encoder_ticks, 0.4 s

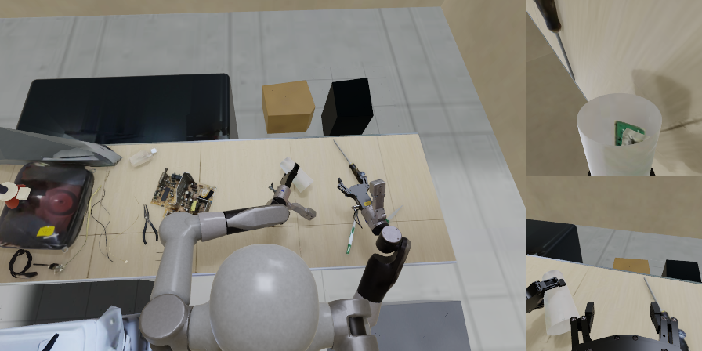R joints -7 17 33 -125 10 47 41, 461 -332 210, 93 26 -27, 27 -96 -1, 69. L joints -66 3 96 -76 41 47 -35, 557 -134 74, 83 -30 -47, -26 54 -80, 62. Camera 67 -2 1179, 39 -1 -92, -1 -100 1
1964,2240,2429,631,2165,2586,2511,69,1294,2084,3145,1183,2517,2578,1654,62

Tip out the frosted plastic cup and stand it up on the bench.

1964,2240,2429,631,2165,2586,2511,69,1287,2144,3161,1111,2556,2597,1634,22
